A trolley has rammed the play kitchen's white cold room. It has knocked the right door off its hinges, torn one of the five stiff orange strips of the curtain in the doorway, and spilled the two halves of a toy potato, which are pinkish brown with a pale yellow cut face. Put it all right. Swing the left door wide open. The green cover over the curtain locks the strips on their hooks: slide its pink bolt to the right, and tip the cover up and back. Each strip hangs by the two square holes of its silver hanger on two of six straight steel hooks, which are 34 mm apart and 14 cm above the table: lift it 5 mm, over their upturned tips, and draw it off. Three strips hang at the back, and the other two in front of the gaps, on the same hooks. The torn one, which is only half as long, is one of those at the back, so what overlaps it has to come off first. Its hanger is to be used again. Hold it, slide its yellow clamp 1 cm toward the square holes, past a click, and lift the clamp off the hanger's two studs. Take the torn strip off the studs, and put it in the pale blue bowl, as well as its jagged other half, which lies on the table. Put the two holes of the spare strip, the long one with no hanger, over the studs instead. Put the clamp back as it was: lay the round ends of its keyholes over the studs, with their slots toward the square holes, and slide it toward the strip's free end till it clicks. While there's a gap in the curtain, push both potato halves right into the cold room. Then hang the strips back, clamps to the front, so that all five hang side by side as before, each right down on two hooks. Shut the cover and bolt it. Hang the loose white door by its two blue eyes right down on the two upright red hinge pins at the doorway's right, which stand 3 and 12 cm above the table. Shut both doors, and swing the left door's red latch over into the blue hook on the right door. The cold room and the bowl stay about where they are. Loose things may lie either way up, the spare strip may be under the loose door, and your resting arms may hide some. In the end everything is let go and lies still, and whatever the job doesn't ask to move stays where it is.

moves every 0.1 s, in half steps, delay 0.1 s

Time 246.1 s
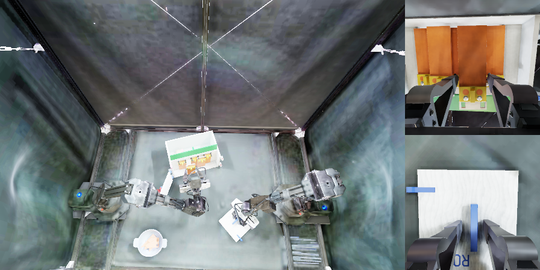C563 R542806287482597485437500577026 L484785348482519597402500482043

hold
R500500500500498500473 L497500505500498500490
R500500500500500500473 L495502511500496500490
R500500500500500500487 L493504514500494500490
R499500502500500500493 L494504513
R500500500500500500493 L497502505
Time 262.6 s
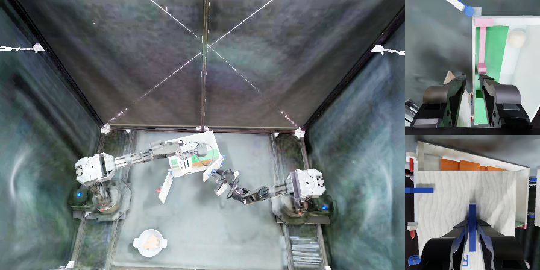C563 R512780343431525568429500429008 L479768348518598505475500597017

L488504501
L494504504
L498504504
L498506504
L498506504
L498504504
L498504504
L498504504
L500504504
L498504504
L498504504
L498504504
L498504504
L498504504
L499502506
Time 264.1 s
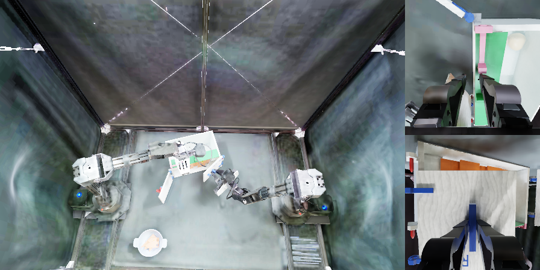C563 R512780343431525568429500429008 L478768347518598505475500597017

L499502506
L498502504
L498502504
L513484495
L526466486
L507438470
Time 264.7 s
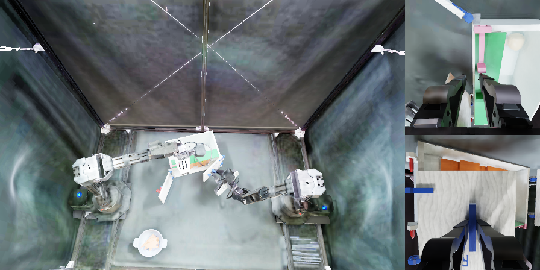C563 R512780343431525568429500429008 L478767347518598505475500597017

L481424456
L452432456
L438446462
L432468466
L429488467
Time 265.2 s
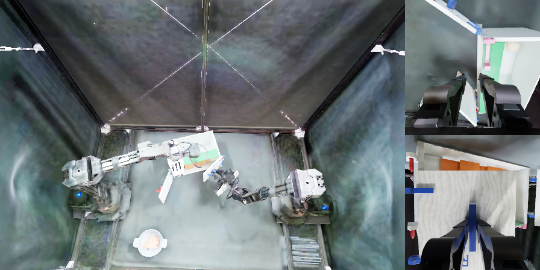C563 R512780343431525568429500429008 L470754340518598505475500597017

L428500464
L428506464
L432516466497500501500
L432528466
L436536468
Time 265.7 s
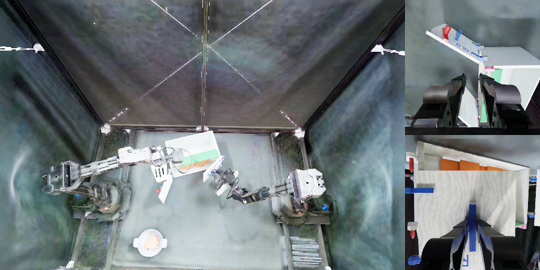C563 R512780343431525568429500429008 L454753334519598505475500597017

L449550472
L462562478
L473564483
L486544487
L495540491
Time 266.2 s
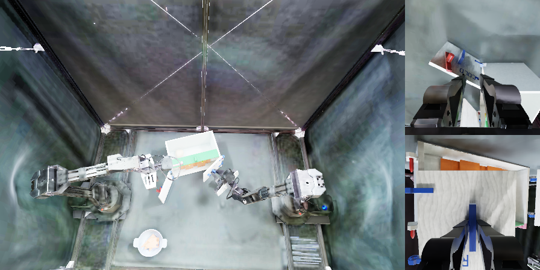C563 R512780343431525568429500429008 L443763329519598504475501597017

L503538495
L504538497
L504534497
L504532495
L504530495
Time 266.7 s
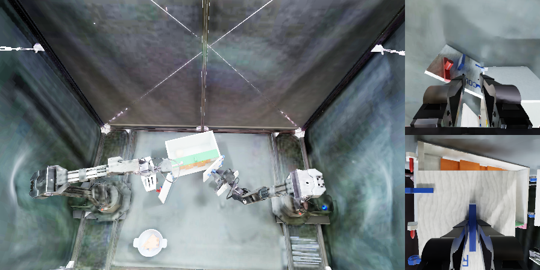C563 R512780343431525568429500429008 L443769328520598504475501597017

L504530497
L504530497
L504528497
L504522497
L504516497
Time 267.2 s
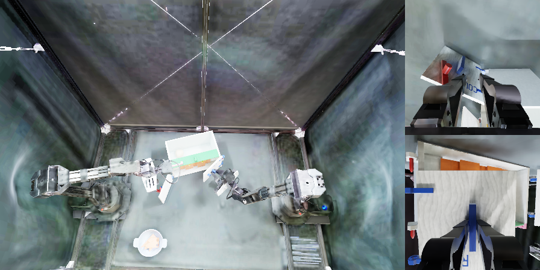C563 R512780343431525568429500429008 L443772328520598504475501597017

L504512497
L504512497
L502510496
L501506498
hold
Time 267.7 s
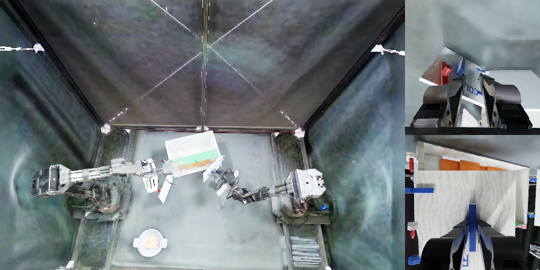C563 R512780343431525568429500429008 L443774328519598504475501597017

hold
hold
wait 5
L526502488
L552504478
L574498475
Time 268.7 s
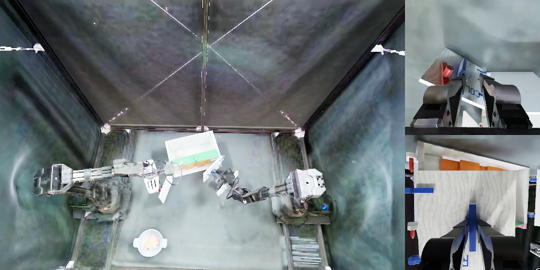C563 R512780343431525568429500429008 L445776327517598504474501597017

L581494478
L583492493
L585490502
L583488521
L578486532
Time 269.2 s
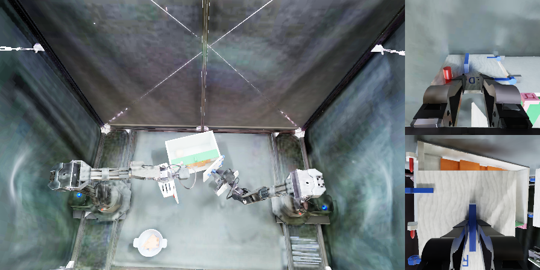C563 R512780343431525568429500429008 L459777324516599504475501597017

L565488544
L551486551
L539486549
L526486543
L518486537
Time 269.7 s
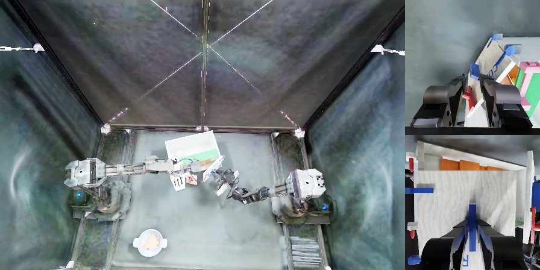C563 R512780343431525568429500429008 L472777331516599504475501597017

L513486533
L513484528
L510484525
L508486526
L508484526
